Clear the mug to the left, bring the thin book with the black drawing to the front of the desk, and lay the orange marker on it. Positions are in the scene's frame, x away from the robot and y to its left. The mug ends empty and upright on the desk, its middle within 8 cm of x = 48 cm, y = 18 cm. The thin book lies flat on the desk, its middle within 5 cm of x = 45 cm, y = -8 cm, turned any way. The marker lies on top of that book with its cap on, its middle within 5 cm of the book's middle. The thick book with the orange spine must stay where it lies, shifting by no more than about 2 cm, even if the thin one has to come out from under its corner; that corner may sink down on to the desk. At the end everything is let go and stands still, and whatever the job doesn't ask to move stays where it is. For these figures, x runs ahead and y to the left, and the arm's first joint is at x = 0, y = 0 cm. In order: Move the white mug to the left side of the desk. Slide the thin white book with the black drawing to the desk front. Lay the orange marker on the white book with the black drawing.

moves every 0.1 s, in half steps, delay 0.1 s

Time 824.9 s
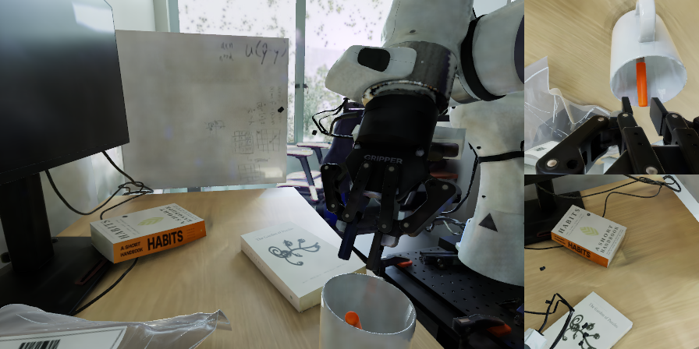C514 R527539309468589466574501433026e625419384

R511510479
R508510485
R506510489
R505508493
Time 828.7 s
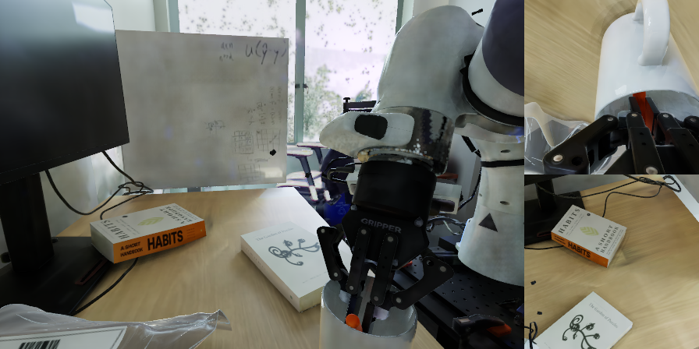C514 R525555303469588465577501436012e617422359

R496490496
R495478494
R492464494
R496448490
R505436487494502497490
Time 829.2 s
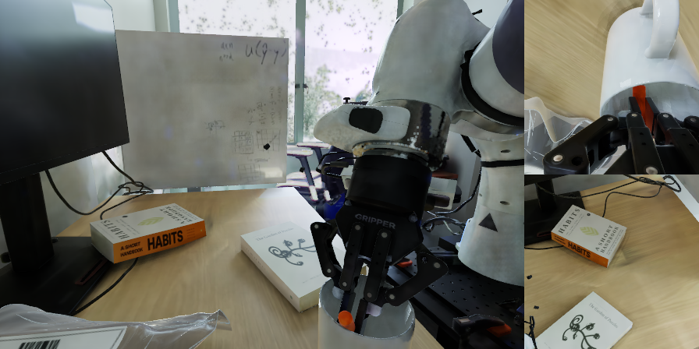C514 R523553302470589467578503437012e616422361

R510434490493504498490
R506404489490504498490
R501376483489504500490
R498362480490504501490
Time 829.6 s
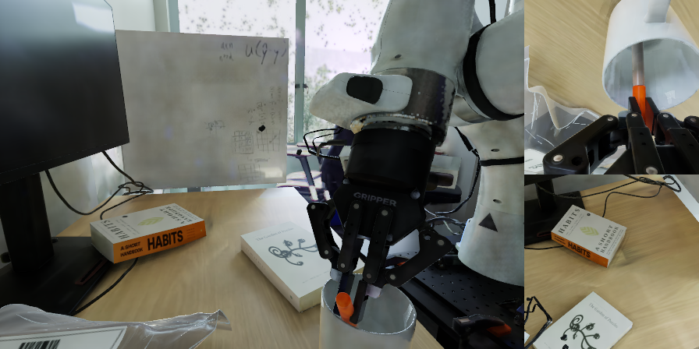C514 R522545301471590468577503437012e616421372

R496358481492502500490
R499384487
R502412493
R506448497
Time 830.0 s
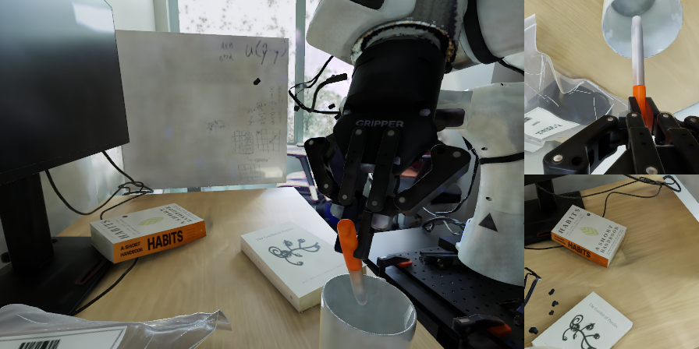C514 R520527298471589464577500437012e621420383

R507474502
R507488502
R507492502
R506492503
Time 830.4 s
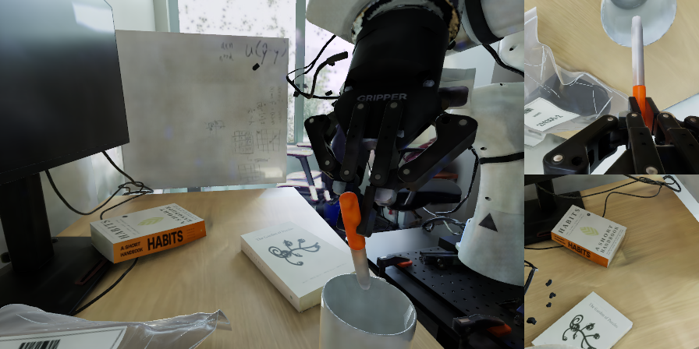C514 R520524297471588463577499437012e623420385

R506492503
R506492503
R504492502
R504494502
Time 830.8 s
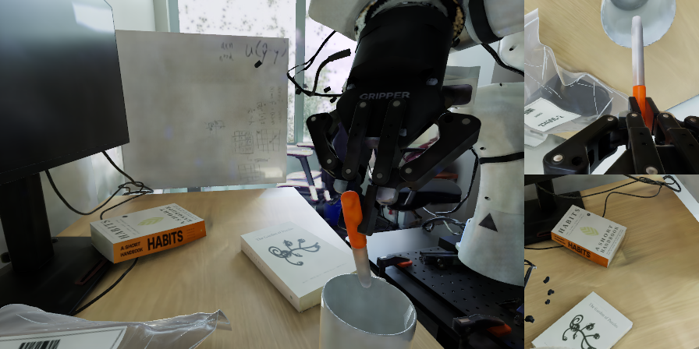C514 R520523297470589464577500436012e623420385

R504496502
R501500501
hold
R503504500
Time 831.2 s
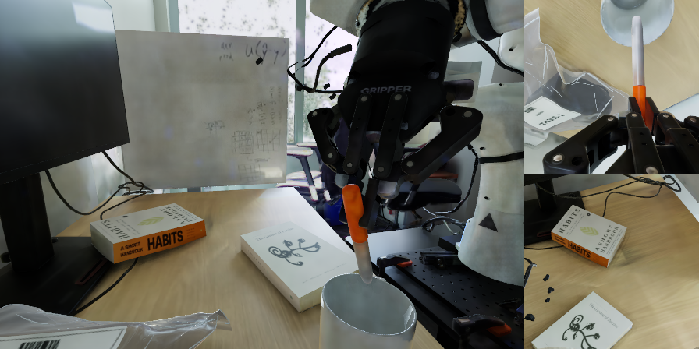C514 R521522298470589464577500436012e624420386

R503504500
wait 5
R498502507503500497490
R497504517507502493490
R494510541516504485490
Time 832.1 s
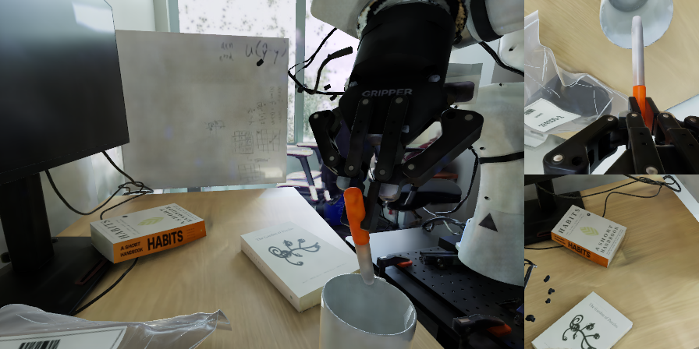C514 R521523298471589465577500436012e624420386

R488512560525504477490
R482514574531506471490
R474514581537508469490
R470522582537508469490
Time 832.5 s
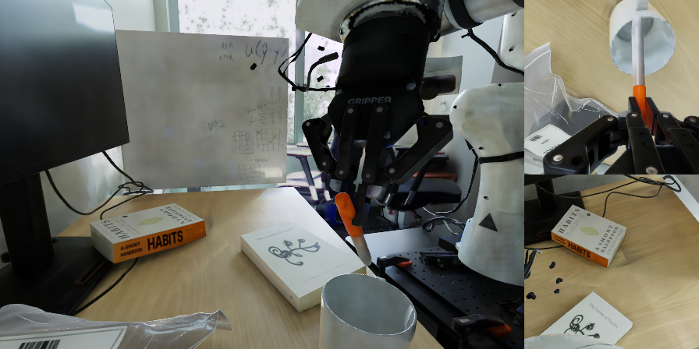C514 R522526307482595475576497435012e624420386

R467530582538508470490
R464542579535506473490
R465550577534504474490
R466556575531502477490
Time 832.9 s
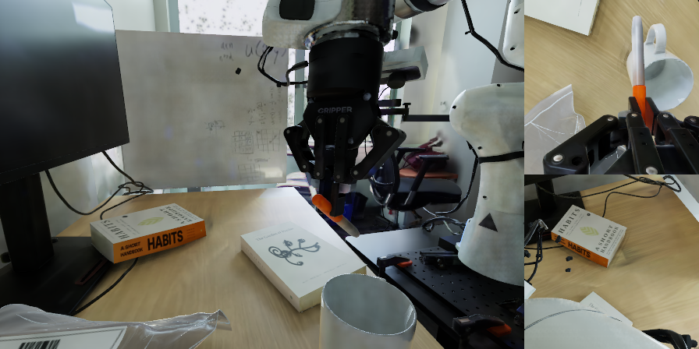C514 R521529320496600491573497431012e620420381

R466556575529502478490
R467556574526500478490
R467554574525500480490
R469554572523500478490
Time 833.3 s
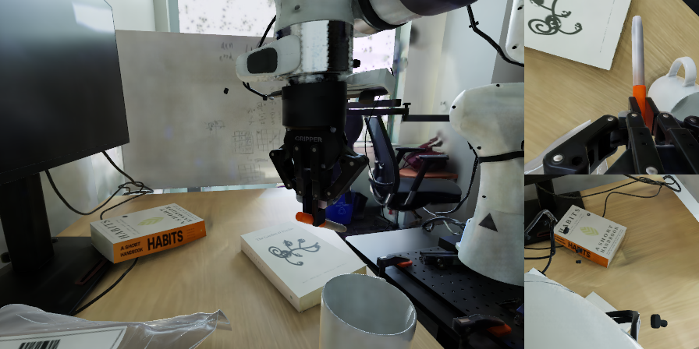C514 R519537332507600504570498429012e614421373

R469554572523500478490
R470554571523500478490
R469556570522500480490
R469556570521500478490
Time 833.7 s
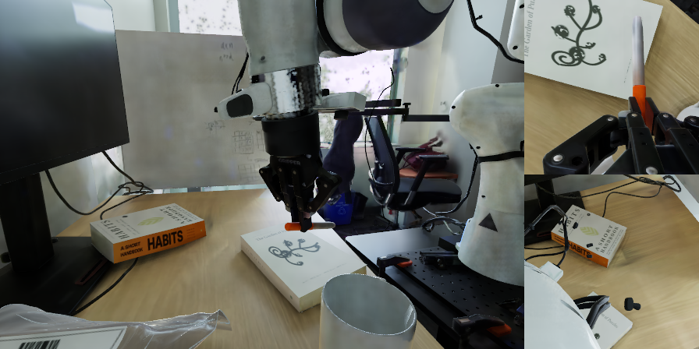C514 R518545344517597515569499428012e607424366

R469556570521500478490
R471556568522502477490
R469556567522502477490
R471558560518502478490
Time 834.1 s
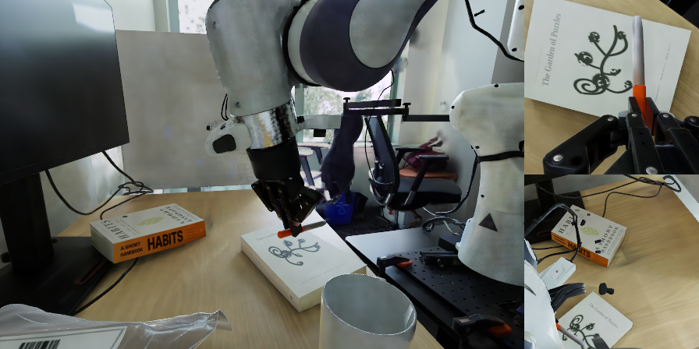C514 R516553356527593526568500427012e599428359

R470560553516502479490
R475562534510500485490
R475564517506500489490
R482556501502500493490
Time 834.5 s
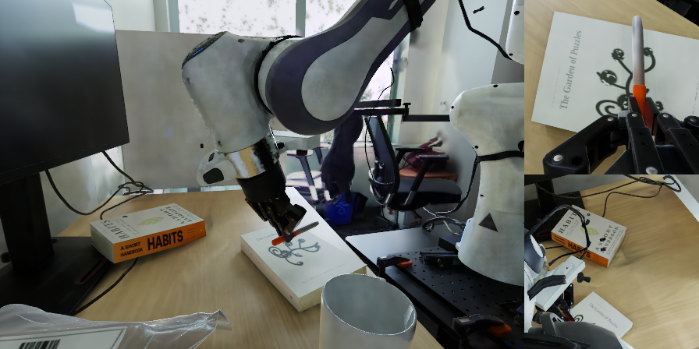C514 R515561365535587534567502426012e591435352

R482546489
R481534485
R479524484
R479518486493498501514
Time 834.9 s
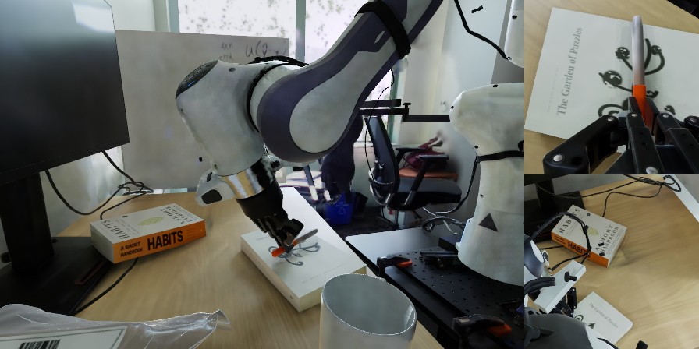C514 R515566366538585536567502425012e587439349

R479514486493498501514
R479512486493498501514
R481512485494498503505
R481512485494498503500
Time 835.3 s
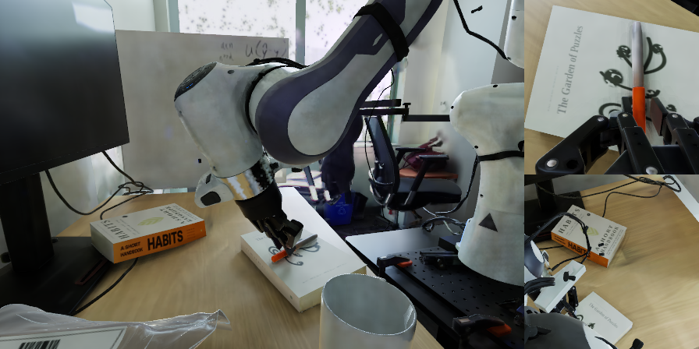C514 R515567366538585536567501426026e587439349

R485512490
R489510494
R493506498
hold
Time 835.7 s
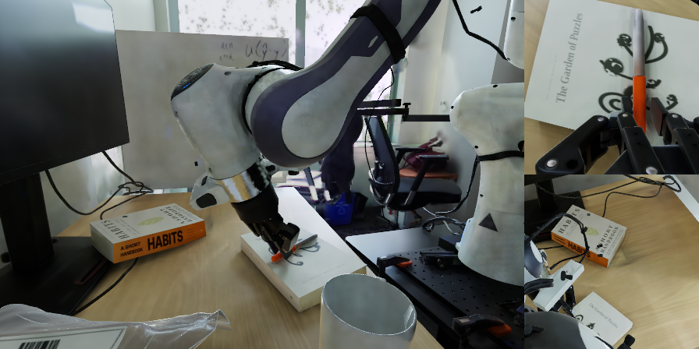C514 R513568365537586534567500426026e586440348

hold
hold
R503484500500500500518
R503472500500500500518
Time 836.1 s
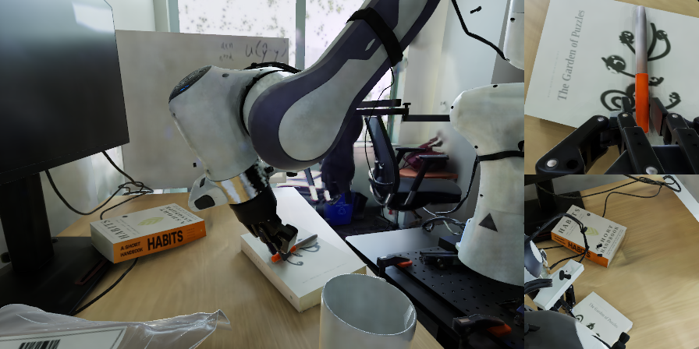C514 R512568365537586534568500426028e586441348

R504438499500500500540
R507404502499502499539
R511376503500502497540
R514360509501500499530
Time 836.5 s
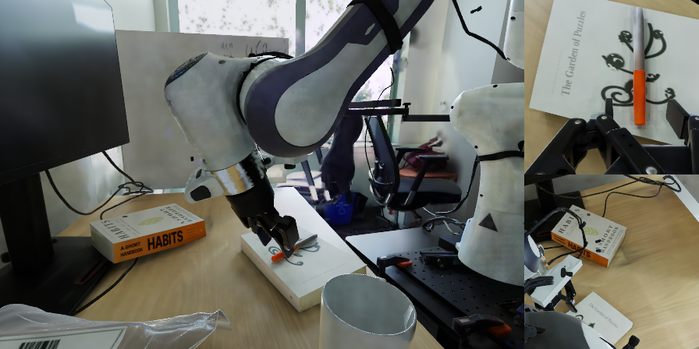C514 R511563363537587533567500426063e587439349

R517378509504500499520
R519404509504500499511
R521440508506500497500
R521466511509500497500
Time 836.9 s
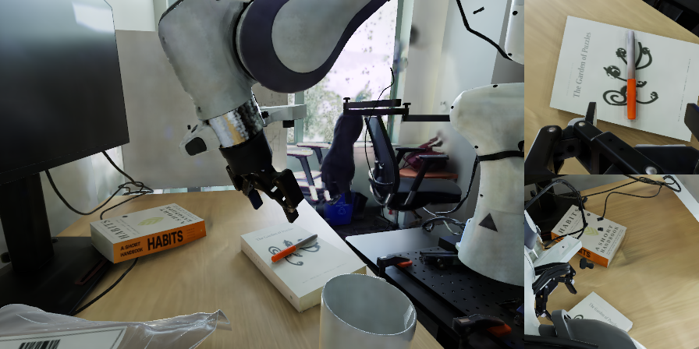C514 R510548363536588530567498426088e592434354

R519482512509500497500
R517486512510500499500
R517488512510500499500
R517488512510500499500
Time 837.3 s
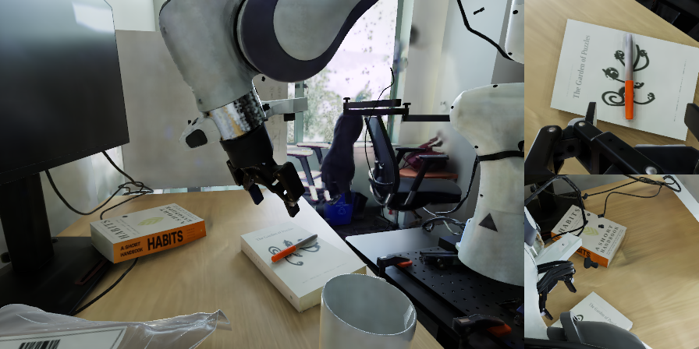C514 R510546363537588531567498426088e593433355

R515490508507500499500
R514492503
R511494503
R508496503
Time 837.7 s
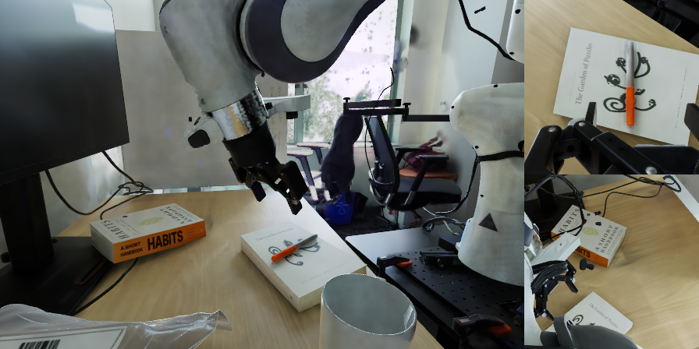C514 R512545364537586534568500426088e593432355

R504498502
hold
hold
hold
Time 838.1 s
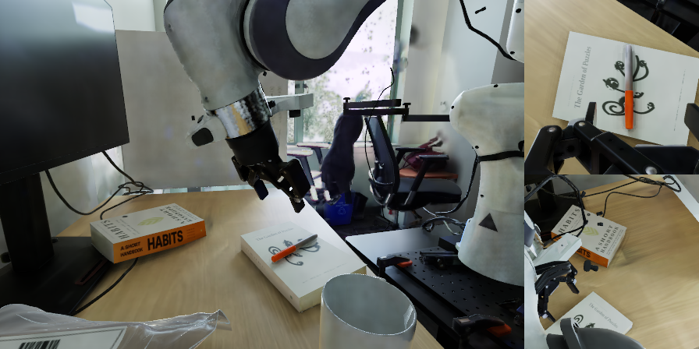C514 R513544365537586534567500426088e594432355

hold
R496502498
R496502498
R496502498
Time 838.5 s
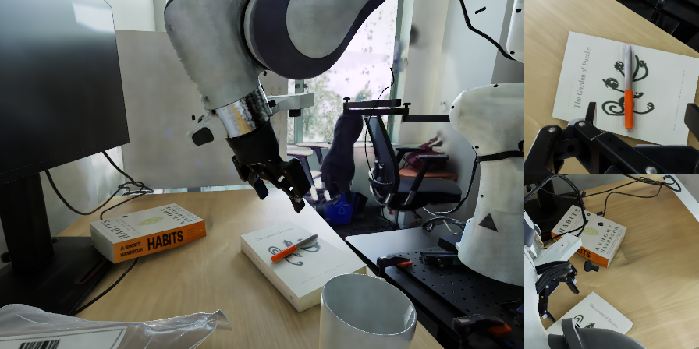C514 R513544365537586534567500426088e594432355

R496502498
R496502498
R496502498
R496502498
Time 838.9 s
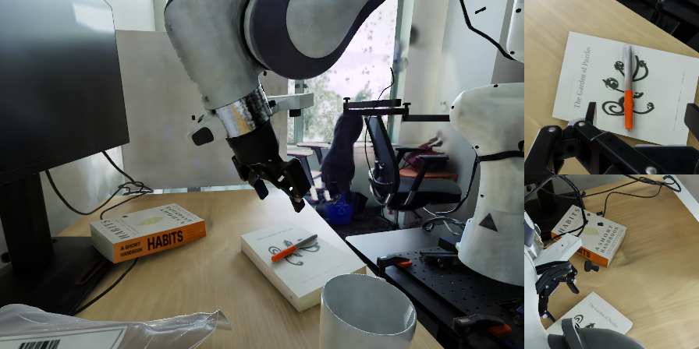C514 R513544365537586534567500426088e594432355

R496502498
R497502500
R497502500
R497502500
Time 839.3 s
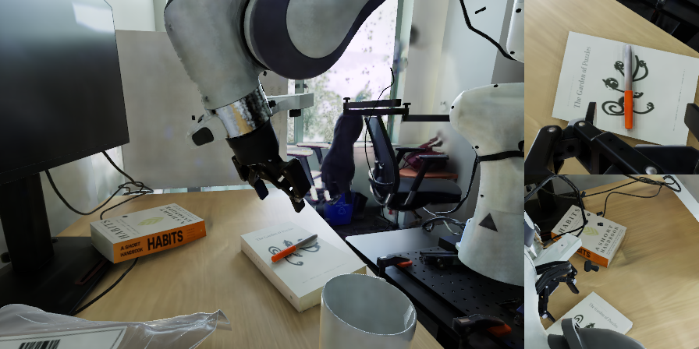C514 R513544365537586534567500426088e594432355

done
